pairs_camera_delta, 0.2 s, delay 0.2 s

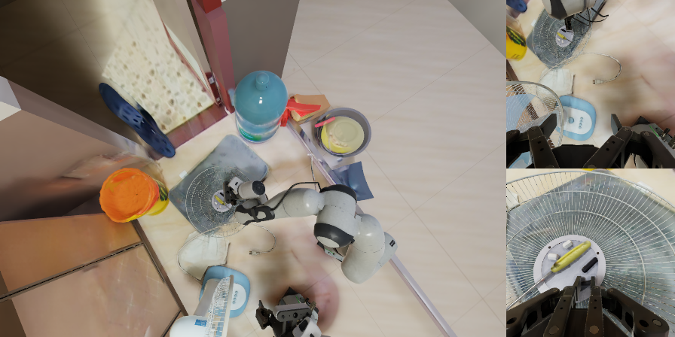R -157 165 1152, -52 20 83, -10 -98 17, 19. L 69 522 725, -27 -2 96, 96 11 27, 87. Camera 1191, 0 -17 -99

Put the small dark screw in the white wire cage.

R: position x=+2 y=-3 z=-10 rotation rx=+0.0 ry=+0.1 rz=+0.4 grip=+14 | L: position x=-7 y=-26 z=+13 rotation rx=-4.3 ry=-0.8 rz=+6.0 grip=-5
